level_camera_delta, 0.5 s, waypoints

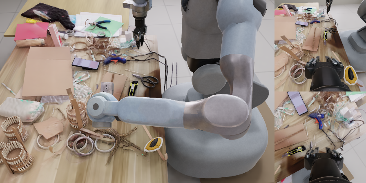R 11 820 1218, 1 100 0, 52 0 86, 32. L -93 812 722, 4 78 62, 100 0 -7, 27. Camera 973, 0 69 72, 100 0 0

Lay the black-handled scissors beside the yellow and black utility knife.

R495492505500500501501 L500500500500500499501
